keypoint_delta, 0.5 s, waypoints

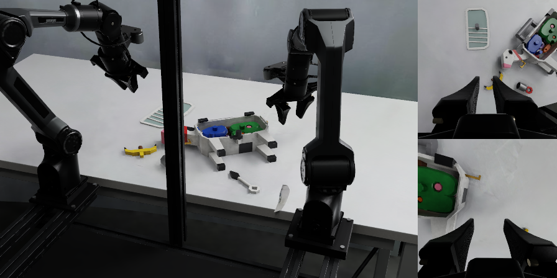R 216 660 1311, -3 98 18, 87 -6 50, 51. L -204 557 1284, 25 88 40, 84 0 -54, 22. Camera 740, 0 49 87, 100 0 0

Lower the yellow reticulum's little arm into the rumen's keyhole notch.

R620515462516505496500489529 L500500500504500497496500502
